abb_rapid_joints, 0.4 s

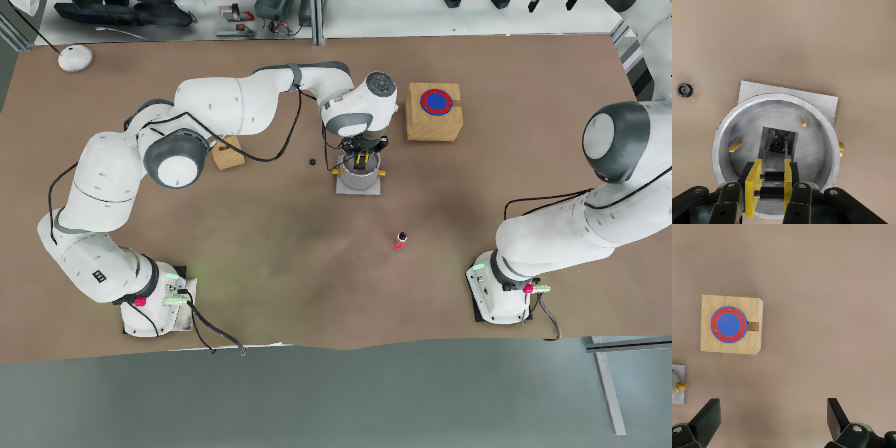R joints -1 -5 -3 -92 0 89 -5, 529 -558 509, 5 -1 -100, 3 -100 2, 87. L joints -46 47 -26 -74 27 115 -81, 360 -123 144, 9 4 -100, 10 -99 -3, 32. Camera -260 -12 1160, 36 -2 -93, -4 -100 1
T_ROB_R: MoveAbsJ [-0.9,-5.3,-3.0,-92.1,0.3,89.1,-4.5], vmax, fine, tool0;
T_ROB_R: g_MoveTo 87.3;
T_ROB_L: MoveAbsJ [-46.0,46.9,-26.1,-73.9,26.7,114.6,-81.3], vmax, fine, tool0;
T_ROB_L: g_MoveTo 32.0;

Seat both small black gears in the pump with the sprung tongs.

T_ROB_L: MoveAbsJ [-43.9,47.1,-28.3,-75.7,27.2,117.2,-61.6], vmax, fine, tool0;
T_ROB_L: g_MoveTo 0.0;
